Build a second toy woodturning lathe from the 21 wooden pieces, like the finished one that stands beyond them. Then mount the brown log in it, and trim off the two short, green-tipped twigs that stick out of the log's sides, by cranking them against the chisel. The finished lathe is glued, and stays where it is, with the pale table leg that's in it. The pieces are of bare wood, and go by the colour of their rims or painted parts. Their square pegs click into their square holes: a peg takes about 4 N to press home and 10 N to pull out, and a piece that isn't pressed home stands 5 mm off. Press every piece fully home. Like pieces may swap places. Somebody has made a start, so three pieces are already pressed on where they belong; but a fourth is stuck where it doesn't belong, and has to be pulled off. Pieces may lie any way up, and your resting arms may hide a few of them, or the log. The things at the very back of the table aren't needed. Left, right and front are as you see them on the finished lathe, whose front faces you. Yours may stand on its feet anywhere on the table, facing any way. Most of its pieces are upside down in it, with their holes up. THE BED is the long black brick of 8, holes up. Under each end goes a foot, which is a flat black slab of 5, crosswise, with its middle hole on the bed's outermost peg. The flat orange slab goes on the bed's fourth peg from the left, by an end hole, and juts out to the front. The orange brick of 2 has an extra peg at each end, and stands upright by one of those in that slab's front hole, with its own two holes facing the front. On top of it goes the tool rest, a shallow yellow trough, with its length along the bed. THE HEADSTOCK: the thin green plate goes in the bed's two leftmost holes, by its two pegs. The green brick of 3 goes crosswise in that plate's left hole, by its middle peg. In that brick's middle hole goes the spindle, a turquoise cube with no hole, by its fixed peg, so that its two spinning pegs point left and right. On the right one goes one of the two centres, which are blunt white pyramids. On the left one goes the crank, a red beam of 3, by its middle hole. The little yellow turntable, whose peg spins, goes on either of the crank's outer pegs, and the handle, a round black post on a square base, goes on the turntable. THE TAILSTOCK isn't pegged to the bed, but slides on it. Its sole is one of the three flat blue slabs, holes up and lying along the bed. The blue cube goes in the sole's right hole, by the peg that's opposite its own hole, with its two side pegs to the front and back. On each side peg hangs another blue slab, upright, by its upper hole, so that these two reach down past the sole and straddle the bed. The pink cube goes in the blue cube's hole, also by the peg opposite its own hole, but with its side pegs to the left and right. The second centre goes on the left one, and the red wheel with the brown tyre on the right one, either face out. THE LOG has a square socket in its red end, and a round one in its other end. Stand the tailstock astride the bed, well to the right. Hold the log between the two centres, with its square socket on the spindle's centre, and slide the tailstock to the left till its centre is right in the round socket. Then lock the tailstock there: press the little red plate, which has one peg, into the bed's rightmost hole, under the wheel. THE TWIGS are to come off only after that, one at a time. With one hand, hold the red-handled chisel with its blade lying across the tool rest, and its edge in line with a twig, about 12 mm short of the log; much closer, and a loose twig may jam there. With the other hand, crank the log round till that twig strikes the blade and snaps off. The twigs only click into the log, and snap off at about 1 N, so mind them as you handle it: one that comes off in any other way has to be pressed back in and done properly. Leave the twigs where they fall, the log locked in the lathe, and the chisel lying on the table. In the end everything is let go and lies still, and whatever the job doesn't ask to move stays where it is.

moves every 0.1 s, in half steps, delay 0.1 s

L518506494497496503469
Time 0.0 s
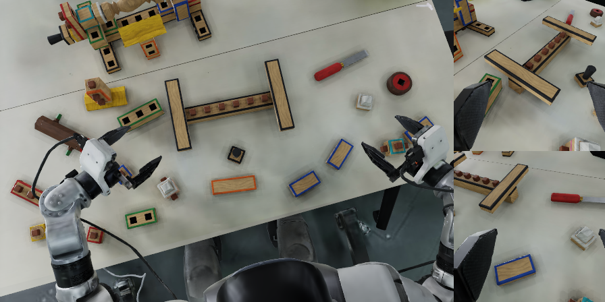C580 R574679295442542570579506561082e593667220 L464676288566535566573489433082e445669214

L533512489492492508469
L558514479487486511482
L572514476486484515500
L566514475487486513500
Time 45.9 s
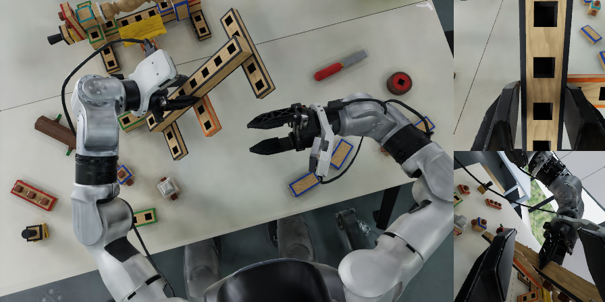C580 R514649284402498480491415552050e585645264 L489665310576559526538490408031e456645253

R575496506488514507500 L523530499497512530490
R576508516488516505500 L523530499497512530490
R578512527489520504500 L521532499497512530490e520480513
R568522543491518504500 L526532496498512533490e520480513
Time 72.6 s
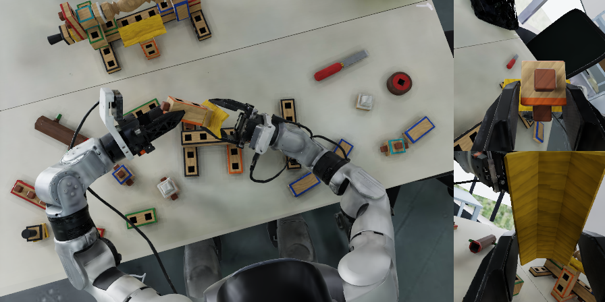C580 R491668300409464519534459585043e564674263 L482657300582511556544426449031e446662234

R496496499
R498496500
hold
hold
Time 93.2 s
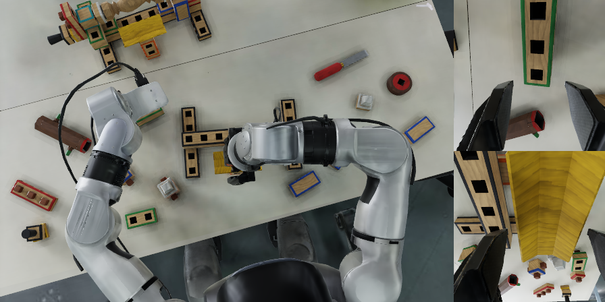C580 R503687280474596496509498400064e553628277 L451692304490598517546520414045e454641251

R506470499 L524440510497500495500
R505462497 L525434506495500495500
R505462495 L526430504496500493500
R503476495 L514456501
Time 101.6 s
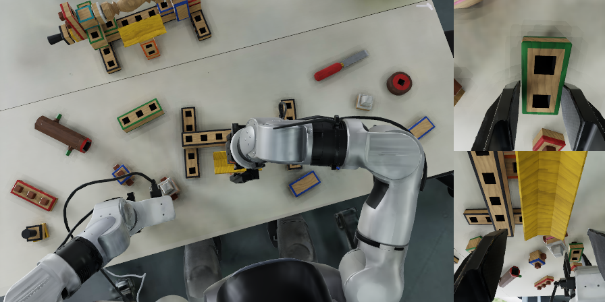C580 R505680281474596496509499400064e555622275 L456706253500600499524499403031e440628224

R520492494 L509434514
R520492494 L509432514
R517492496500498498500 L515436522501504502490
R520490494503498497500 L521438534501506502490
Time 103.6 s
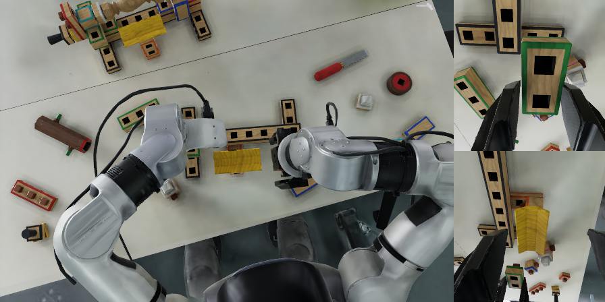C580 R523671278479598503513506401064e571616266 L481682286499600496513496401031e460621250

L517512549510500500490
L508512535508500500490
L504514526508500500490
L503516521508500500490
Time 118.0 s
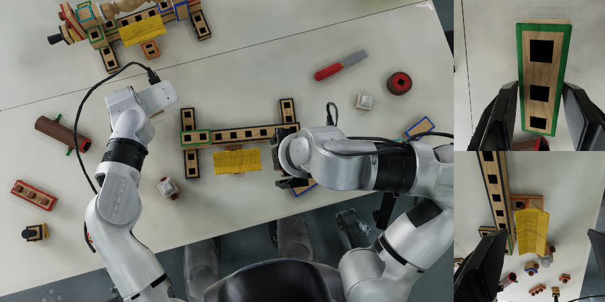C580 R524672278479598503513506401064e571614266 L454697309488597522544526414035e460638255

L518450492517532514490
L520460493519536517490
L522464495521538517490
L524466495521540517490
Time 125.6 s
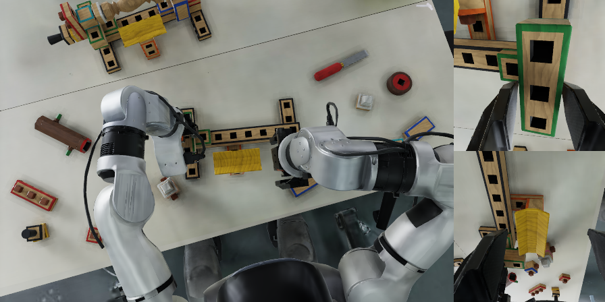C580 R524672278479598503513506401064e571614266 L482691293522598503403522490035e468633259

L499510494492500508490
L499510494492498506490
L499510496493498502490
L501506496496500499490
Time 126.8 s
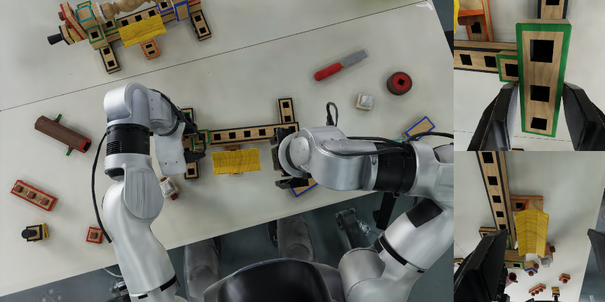C580 R524672278479598503513506401064e571614266 L481691294519598501403519489034e470634259

L501496502
L503496503
L501496502
hold
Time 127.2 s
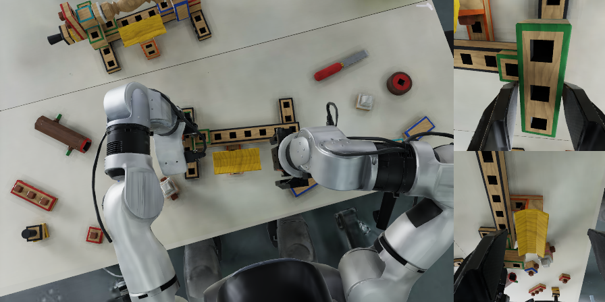C580 R524672278479598503513506401064e571614266 L481691294520598501403520489034e470634260

hold
hold
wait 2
L500502500
L500502500500500500521
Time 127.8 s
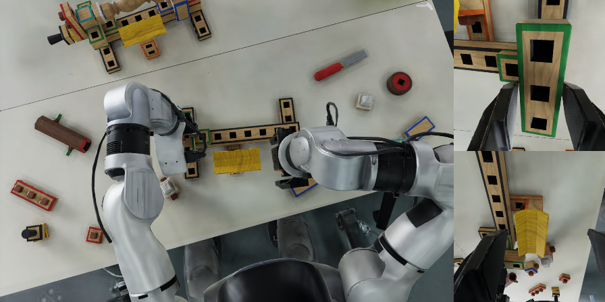C580 R524672278479598503513506401064e571614266 L481691294520598501403520489034e470634259

L500502500500500500521
L500502500500500500517
L499504498
L499504498
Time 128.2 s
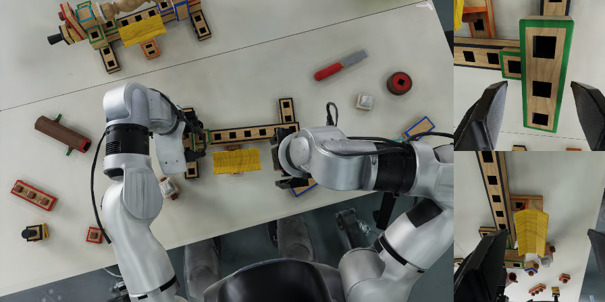C580 R524672278479598503513506401064e571614266 L482691294521598502403521489054e470634259

L497506497
L499506496
R502502500497506503487 L498490491
R506504501492512506487 L496472489
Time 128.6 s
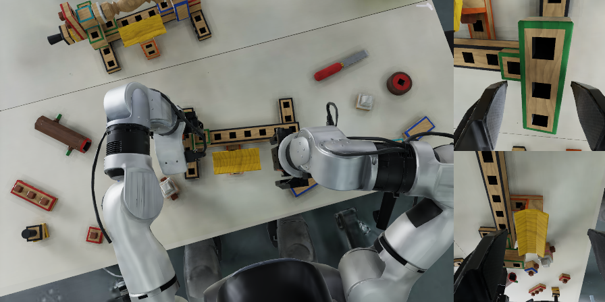C580 R524672278479598503512506401058e571615266 L481691293520598501403520489054e469633259

R509506504485522511494 L497452485498498493500
R511508507483528512500 L501446480497498485500
R511508507482532514500 L509458478496496474500
R511508507482534514500 L521472480496492466500
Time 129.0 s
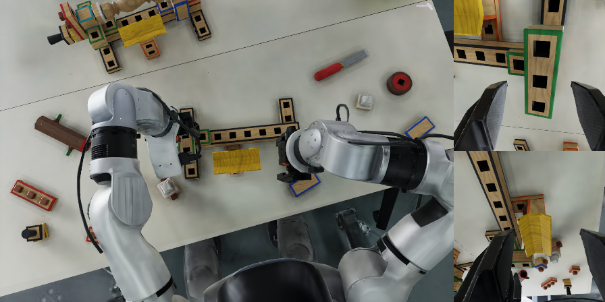C580 R525672279473596499499499400051e574617265 L480683291524597501404524487054e467629257

R513506507482534514500 L534484486495490462500
R512506509480536514500 L534486488495488462500
R512506509483536512500 L535488492495486462500
R512506511483536512500 L534486496494484464500
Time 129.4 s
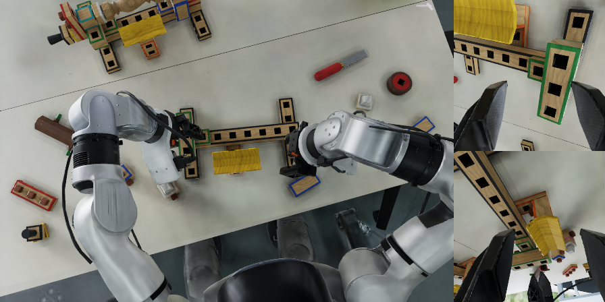C580 R528674282464593496475487404051e579619263 L485680288546589500413545479054e462629254

R514506512483536512500 L533484498494482464500
R516506512483536510500 L531482501494478464500
R518506512483538510500 L528480505494476464500
R518506512484538508500 L525480506492476465500
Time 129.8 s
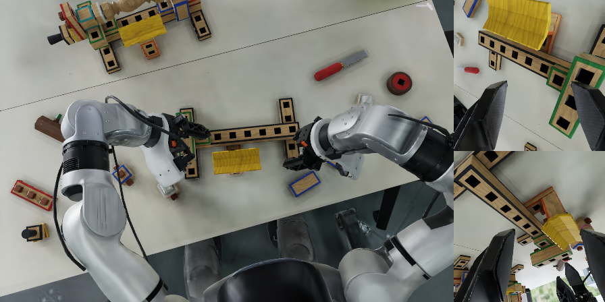C580 R531674284458591497458478412051e582621262 L489678288561579503425559469054e459629252

R518506512484538508500 L520478509490474465500
R518506512484538508500 L516478512490470463500e470516480
R521506513484538506500 L507476514490468465500e467518476
R521508513482538506500 L508472518490468465500
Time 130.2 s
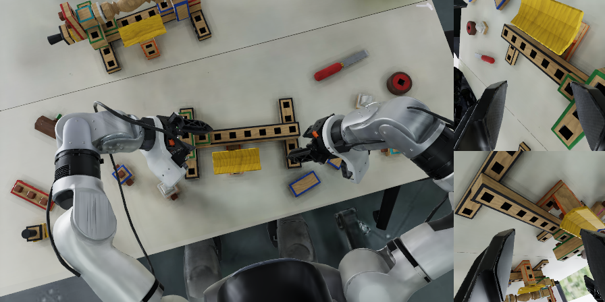C580 R535675287454589501438468428051e584622260 L490676289575565512447569452054e454631250

R521508513482538506500 L506468520490470465500
R524508512483538504500 L495474521489466467500
R526508512483538504500 L485478521487464468500
R526510512483538504500 L481480520487464468500
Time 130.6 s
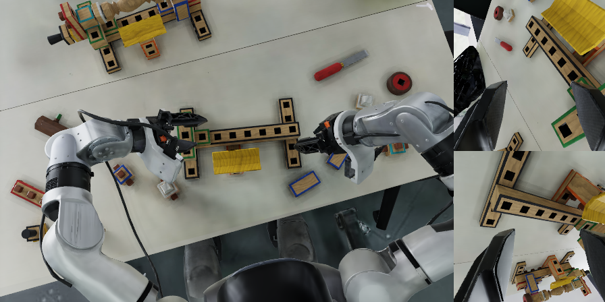C580 R540676291453588505424462448051e586623258 L490672292582552523470573439054e450633246

R528510511483540504500 L473484520485464468500
R528510511483540502500 L466488521485464470500
R530510511483540502500 L460490521484464472500
R530510511483538502500 L454492520486464472500e478520472
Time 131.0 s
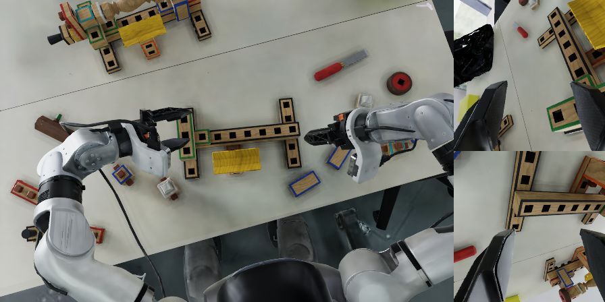C580 R546678293454589509414459471051e587624257 L484671295583542536496569428054e447635242

R532510512483538502500 L447494516484464472500e476522470
R533510510481538502500 L445492516486464472500
R533510510481540502500 L443490515488464474500
R535512508482540500500 L438498510486462474500
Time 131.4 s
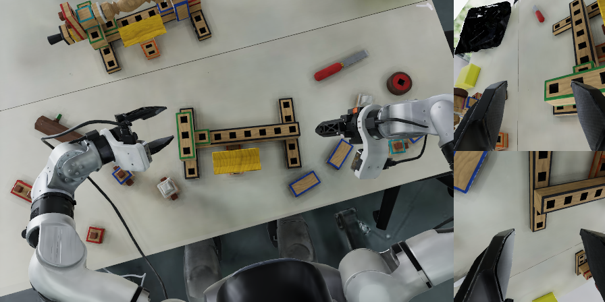C580 R552680296458590511409458495051e588625256 L473672296579535550522560423054e443638237

R535512506482540500500 L433504505486462474500
R537512507482538500500 L430508502483462475500
R538512505482538500500 L425510496485462476500
R538512505482538500500 L422512492485462476500
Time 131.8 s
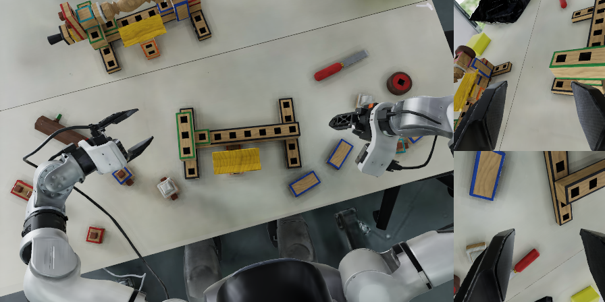C580 R560682297463592512410461521051e589625255 L461675296570532564547547425054e441640233

R522508501487526501500 L446506495492474484500
R522508501487524501500 L444504493493474486500
R527508500487528501500 L434510484491472486500
R522508501487524501500 L440512484491474487500
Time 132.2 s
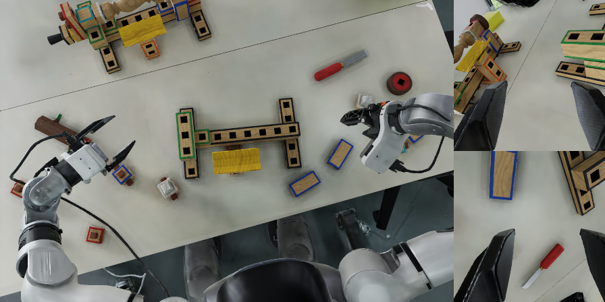C580 R565683298465593511414464536051e589626255 L452677294563531571560538429054e440641230

R523508499487524501500 L441508482493474488500
R529510499485526501500e504512499 L434512476491470486500
R525508500487526501500 L436514474491472487500
R521502505491526502500 L437512472491472487500e494512466
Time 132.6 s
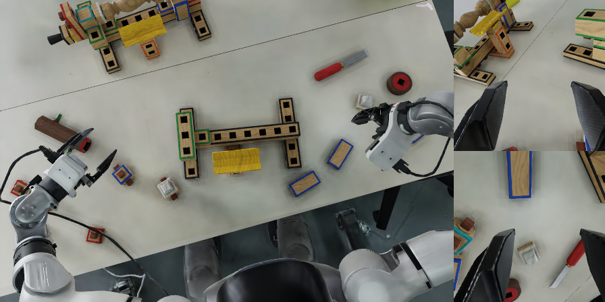C580 R571686297469595508421470554051e590627255 L441681289553533578574526439054e439643225

R521498507493526502500 L432514465491470487500e493512461
R524504502489524502500 L436508468492472490500
R528508496487524501500 L440500469496474491500
R528508496487526501500 L432506459494472490500
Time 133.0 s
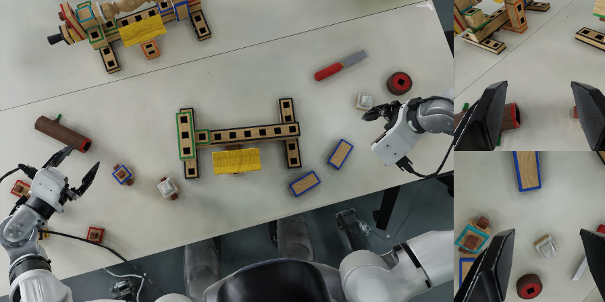C580 R576686298471595507429474565051e590628255 L431685283543535583585517449054e438645219

R525508498487526501500 L431510453492470492500
R528508496487526501500 L434506449494470492500
R530508495487526501500 L435504445494470492500
R530508497487526501500 L437502446494470492500
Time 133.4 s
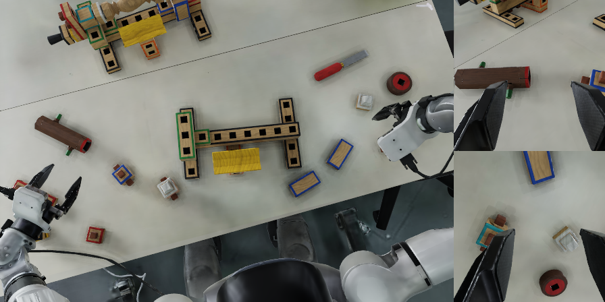C580 R581687297473596505440479577051e590629255 L421690272530540587593507464054e438646214

R530508495488528499500 L438492448497470495500
R530508495487528501500 L439490444497470495500
R532508493487528501500 L440490442497472497500
R534510494487528501500 L444484441498472500500
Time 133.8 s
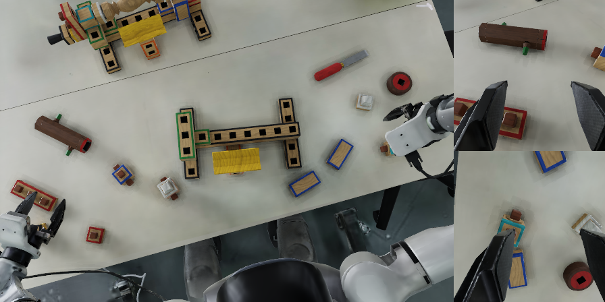C580 R587689296474597501452486587051e590630256 L412692261517544588598500480054e438647207

R532508493489528502500 L447482436498470500500
R530508493489528502500 L458484443498474500500
R530510493489528502500 L466478455501476502500
R530512493491526502500 L475482457501478502500
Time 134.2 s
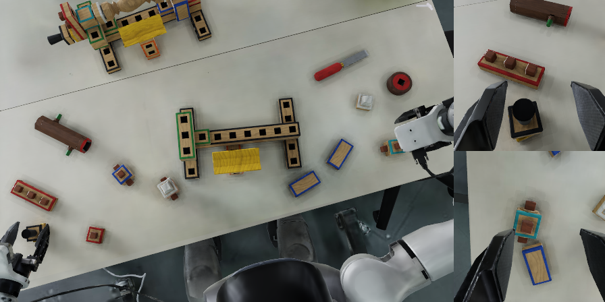C580 R592691294474597498466493594051e590633257 L405692248503548588600498497054e440645200

R528510494494522501500 L481484460501482502500
R521506497496518501500 L486484474501486502500
R515512499496514501500 L492498484501488502500
R511518498498512501500 L497510487500490502500
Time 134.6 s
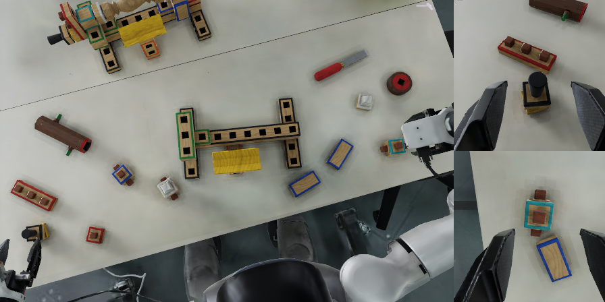C580 R595693293474597496476497597051e590635258 L403692242495549587600498507054e441643196

R508518500500510502500 L500514490499494504500
R506516499500508500500 L502518484495494503500
R506514501500506500500 L504520484494494501500e509508480
R509514498500506500500 L504520484494494501500e510510476
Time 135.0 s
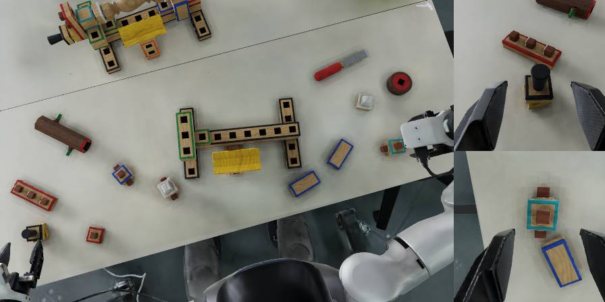C580 R596697293474596496480499598051e589638259 L402694241489547588599499513054e441644194

R509516496500508500500 L503516488496496501500
R508512500500506500500 L499508494
R506508499 L500508492
R506502499 L498506491
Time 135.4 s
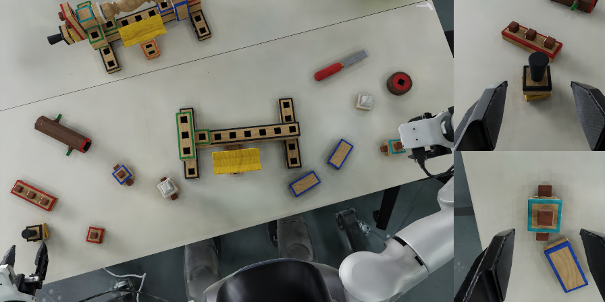C580 R597699293474596495482500598051e589640260 L403696240488548587599499514054e442646191

R506496501 L498504489
R506498499 L499504487494498501500
R507498498 L498504489
R505500497 L499502494
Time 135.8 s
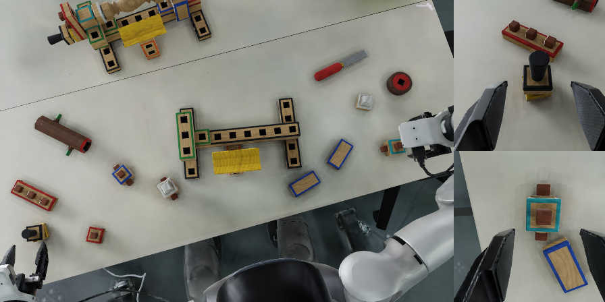C580 R597699293473596496482500598051e589641260 L403697239488549586599499514054e443646191

R505500497
R505500497
hold
hold
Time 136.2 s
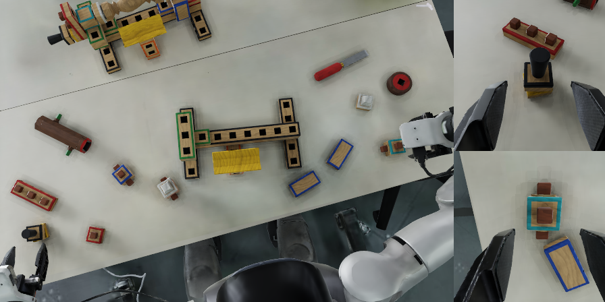C580 R597699293473596496483499599051e589640260 L403697239488550586599500514054e443646191

hold
hold
L499508506
L497518512
L497530514
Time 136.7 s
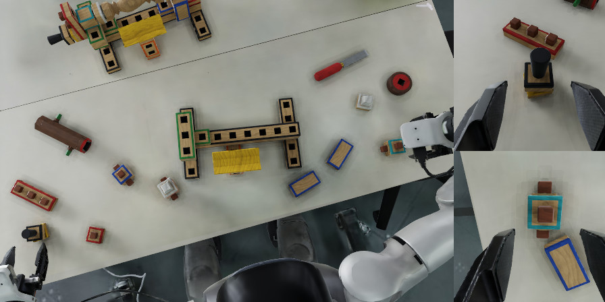C580 R597699293474596496483500599051e589641260 L403697241487548587599500514054e442647192

L496536507
L499532506494498499500
L498526508494498499500
L501518504
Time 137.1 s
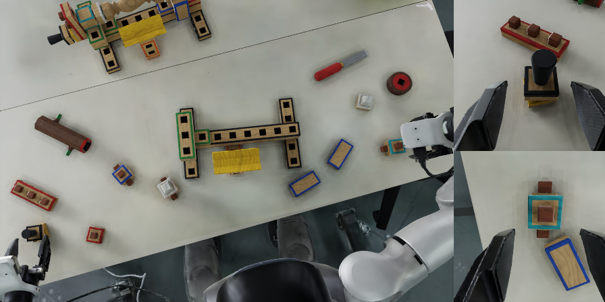C580 R597699293474596496483500599051e589641260 L402701243487549586599500515054e442651193

L499516506
L498514508
L500514510
L501516506
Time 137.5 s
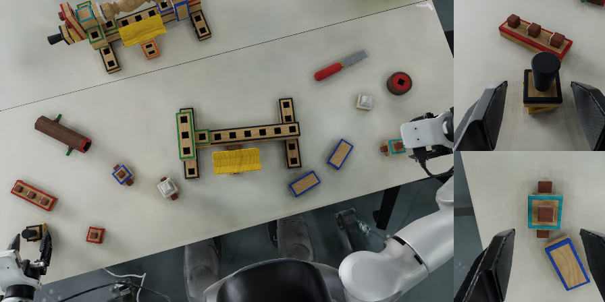C580 R597699293474596496483500599051e589641260 L402703246487549586599500515054e442653194

L500514508
L500512508
L501512504
L502510500499500498460
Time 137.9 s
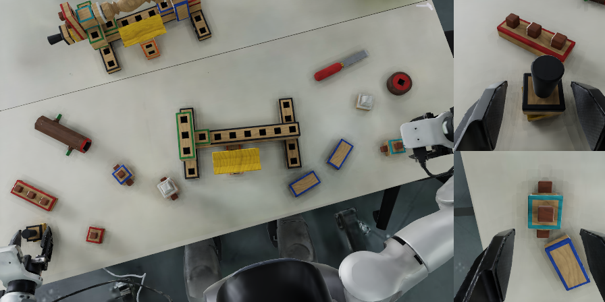C580 R597699293474596496483500599051e589641260 L401704247487550586599500515054e442654195

L500506500498500500460
L502504500498500500460
L502504500498502500470
L504504501499502498470
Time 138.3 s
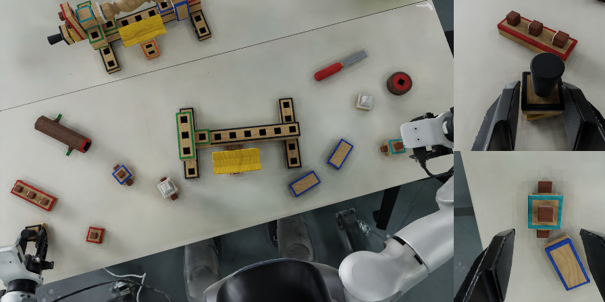C580 R597699293474596496483500599051e589641260 L401705247486550586599500516031e442655196

L502504500498502500470
L500504498
hold
hold
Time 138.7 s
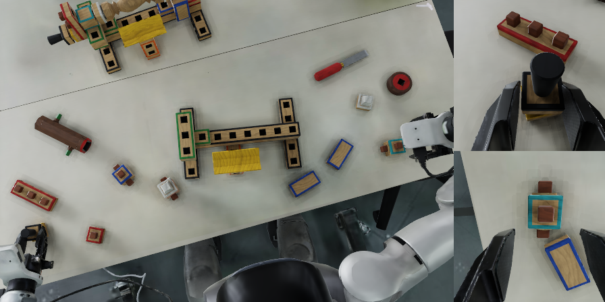C580 R597699293474596496483500599051e589641260 L401705247487550585599500515031e442655196

hold
hold
L500492500
L500484500
L493456513504494501490
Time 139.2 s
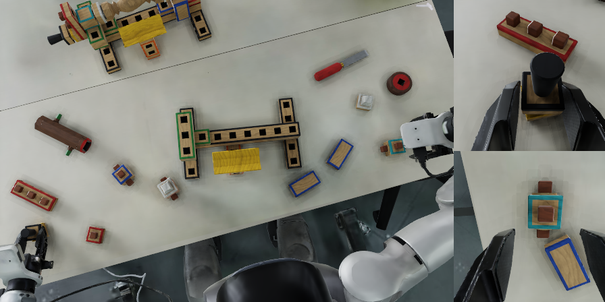C580 R597699293474596496483500599051e589641260 L402705247488552585599500514031e442652196

L481430526510486502490
L468428548516474500490
L462438565521464499490
L458456562517456496490
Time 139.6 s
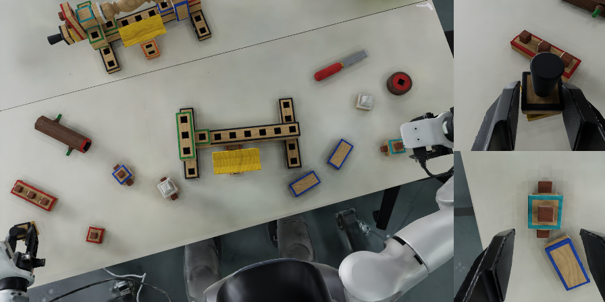C580 R597699293474596496483500599051e589641260 L397696251476549583596500528031e441646196

L459464558513456497490e499500504
L465470553511456496490e500512502
L468470554509458498490
L477472554502460499490
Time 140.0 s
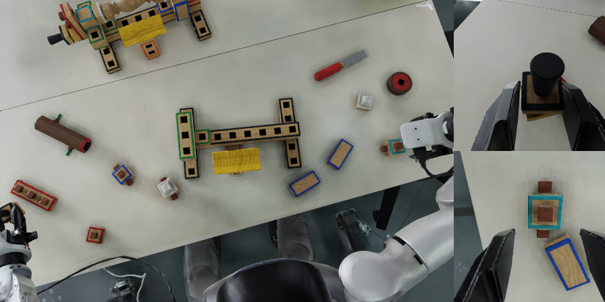C580 R597699293474596496483500599051e589641260 L390692259454546576584495554031e440646198

L482480549500458498490
L491488539494458499490
L495490536491458502490e498534526
L500508518492470500490e502542517
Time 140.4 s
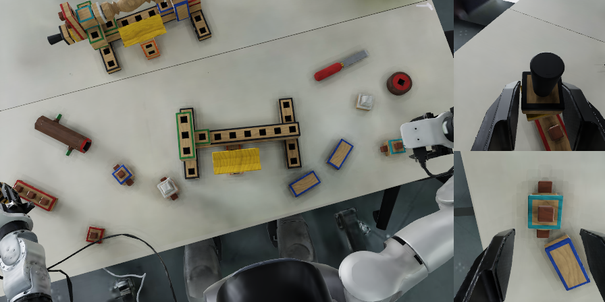C580 R597699293474596496483500599051e589641260 L387691267436549560567496574031e439649202

L501510513495486503490
L496498509500496508490
L495496511502498507490
L497498512503498505490
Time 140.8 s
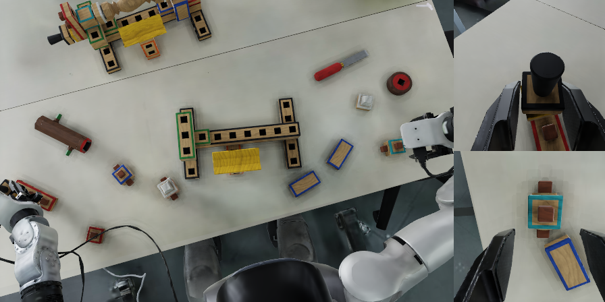C580 R597699293474596496483500599051e589641260 L388696267433552553562500579031e440654204

L497496514505498505490
L497496512503498505490
L497494512505498505490
L497488512505500505490
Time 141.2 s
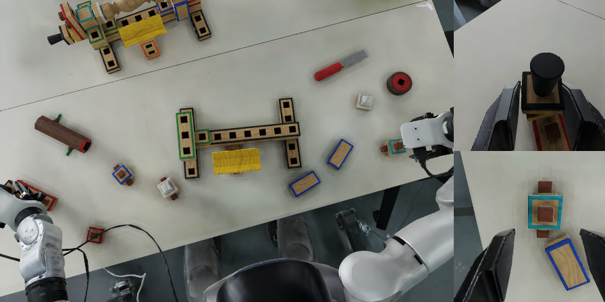C580 R597699293474596496483500599051e589641260 L388698267431552551560501580031e440656205

L499486512505500503490
L500486510
L500486510
L502486511
L500486510
L500488510
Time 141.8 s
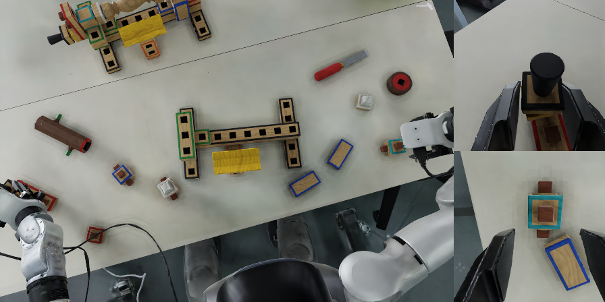C580 R597699293474596496483500599051e589641260 L388698268431551551559501580031e440657206

L500488510
L501490506
L499492504
L500496502
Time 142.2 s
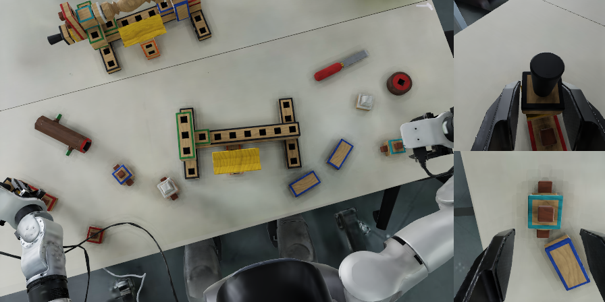C580 R597699293474596496483500599051e589641260 L388697269431550552560500580031e440657206

hold
hold
hold
hold
